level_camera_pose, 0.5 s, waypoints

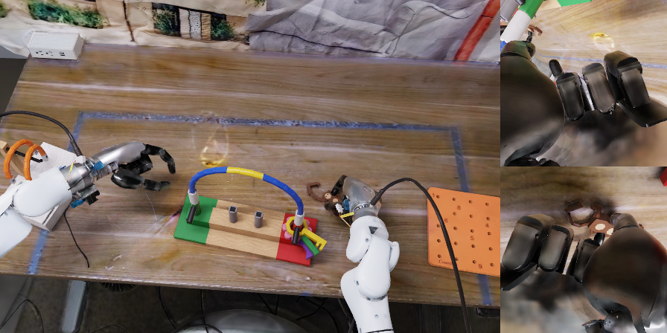R 201 1093 563, -41 86 30, -58 0 -81, 18, tips 1 -147 241, 0 -177 242, 9 -146 145, 33 -145 138, 48 -147 128. L -180 951 543, 77 61 -20, 21 6 98, 26, tips -36 151 231, -36 185 231, -13 155 133, 7 158 128, 24 168 121. Camera 1105, 0 86 52, 100 0 0
R550773391459586530442500419018t500500500i500500500m500500500r500500500l500500500 L455738386577561480521506598026t500500500i500500500m500500500r500500500l500500500

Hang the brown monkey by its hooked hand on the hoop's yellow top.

R547751378452567557443525422000i500499500 L455738386577561480521506598029t500501500i500499500
